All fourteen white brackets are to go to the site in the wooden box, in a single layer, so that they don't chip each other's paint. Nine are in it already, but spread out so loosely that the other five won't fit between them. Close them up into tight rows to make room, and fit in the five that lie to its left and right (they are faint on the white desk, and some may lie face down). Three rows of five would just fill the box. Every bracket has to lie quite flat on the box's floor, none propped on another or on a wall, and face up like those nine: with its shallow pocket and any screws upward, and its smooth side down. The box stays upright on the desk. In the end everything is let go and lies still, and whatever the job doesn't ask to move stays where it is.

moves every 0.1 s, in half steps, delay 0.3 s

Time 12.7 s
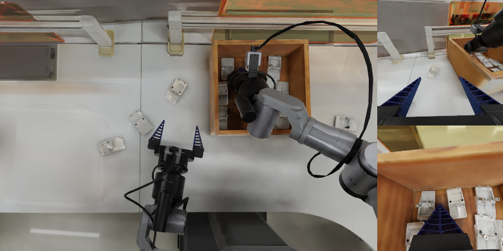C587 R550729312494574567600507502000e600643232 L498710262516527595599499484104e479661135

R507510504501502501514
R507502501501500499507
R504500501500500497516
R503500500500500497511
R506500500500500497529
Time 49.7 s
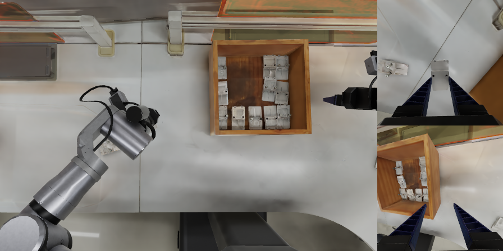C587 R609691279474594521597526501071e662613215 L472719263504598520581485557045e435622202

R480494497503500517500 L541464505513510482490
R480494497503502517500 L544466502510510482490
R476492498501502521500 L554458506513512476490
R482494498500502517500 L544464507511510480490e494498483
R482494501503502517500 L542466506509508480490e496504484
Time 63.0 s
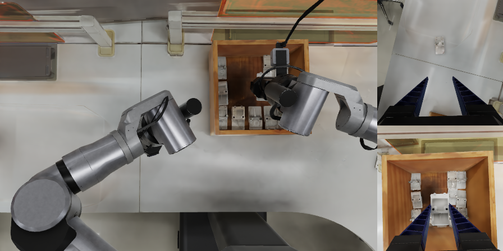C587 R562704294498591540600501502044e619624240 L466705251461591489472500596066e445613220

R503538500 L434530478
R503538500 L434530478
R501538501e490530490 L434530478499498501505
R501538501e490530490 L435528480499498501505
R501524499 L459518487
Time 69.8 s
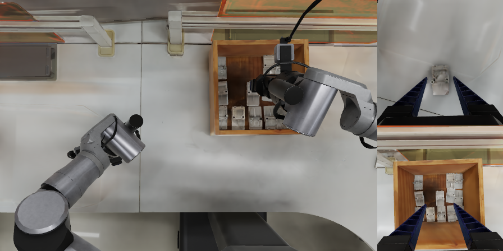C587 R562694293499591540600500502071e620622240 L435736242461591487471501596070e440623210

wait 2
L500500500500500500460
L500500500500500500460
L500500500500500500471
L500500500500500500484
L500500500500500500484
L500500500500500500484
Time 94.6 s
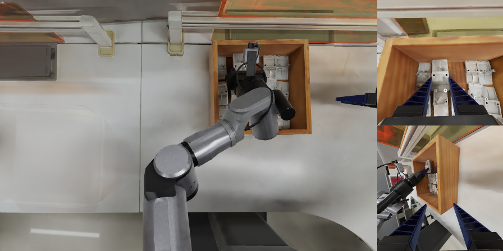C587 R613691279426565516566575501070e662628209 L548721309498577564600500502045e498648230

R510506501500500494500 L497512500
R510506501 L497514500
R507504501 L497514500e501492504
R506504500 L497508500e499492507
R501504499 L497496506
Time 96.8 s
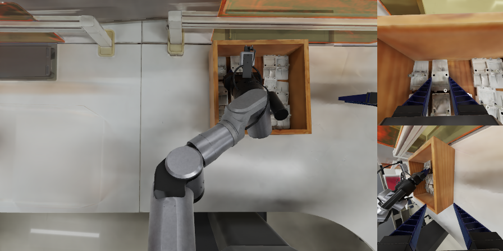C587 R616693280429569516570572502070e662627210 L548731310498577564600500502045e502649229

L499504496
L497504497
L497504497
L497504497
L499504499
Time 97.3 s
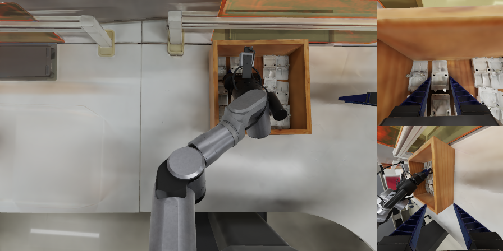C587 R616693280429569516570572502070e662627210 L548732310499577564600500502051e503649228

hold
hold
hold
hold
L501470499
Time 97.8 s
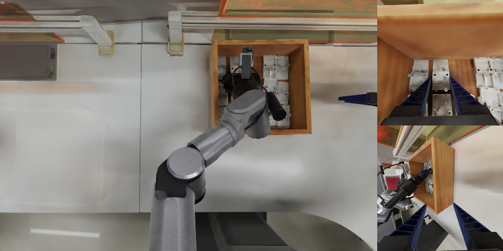C587 R616693280429569516570572502070e662627210 L547732310498577564600500502051e502649228

L501442499
L504410501501500499507
L508392500501500499507
L508382500501502499513
L509380497503502497509
L511382483503502497514
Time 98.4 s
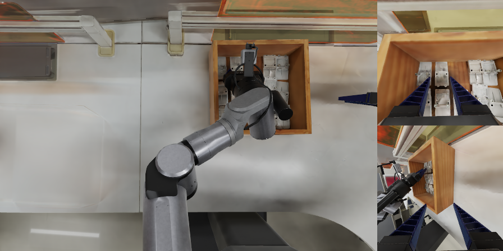C587 R616693280429569516570572502070e662627210 L546720309497577564600501503055e497646231

L519388468501502499510
L529402444501502499515
L533414428501500499510e506490506
L523452452500502497505e507500501
L513482487
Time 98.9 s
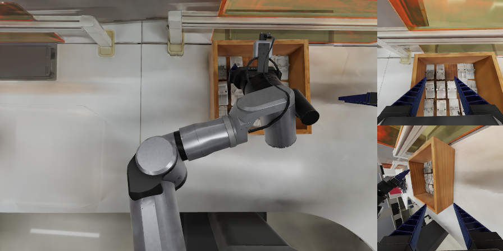C587 R616693280429569516570572502070e662627210 L548692304498577564600501503077e490637236

hold
hold
hold
hold
hold
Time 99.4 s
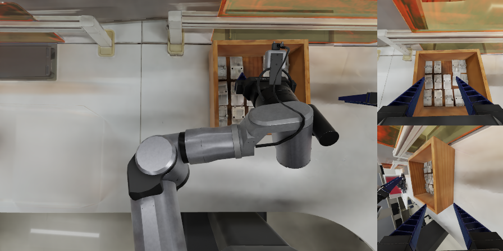C587 R616693280429569516570572502070e662627210 L552684296499577564600500502084e491636236

hold
hold
hold
hold
hold
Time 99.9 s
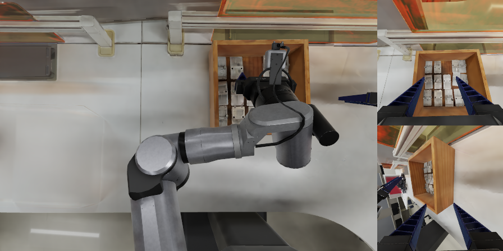C587 R616693280429569516570572502070e662627210 L552684296499577564600500502084e491636236

hold
hold
hold
hold
hold
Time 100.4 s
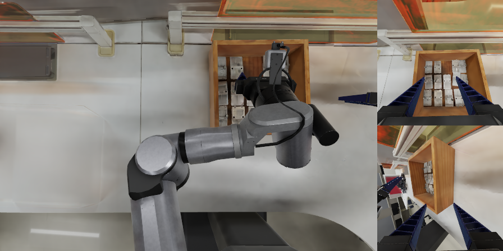C587 R616693280429569516570572502070e662627210 L552684296499577564600500502084e491636236

done
